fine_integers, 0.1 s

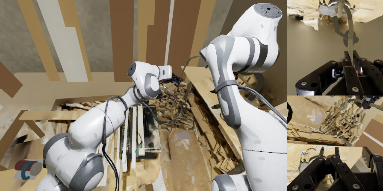R 521 -271 732, 47 -2 -88, 76 53 39, 45. L 604 -162 600, 42 -78 -46, 88 48 0, 10. Camera -73 36 1136, 70 1 -71, 5 -100 3
52149,-27136,73223,13138,23521,3044,4504,60422,-16154,60039,10801,18249,-6580,1025

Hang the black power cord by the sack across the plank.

49644,-29981,70452,11640,24136,1580,4488,61446,-11233,63500,10293,18909,-6099,23
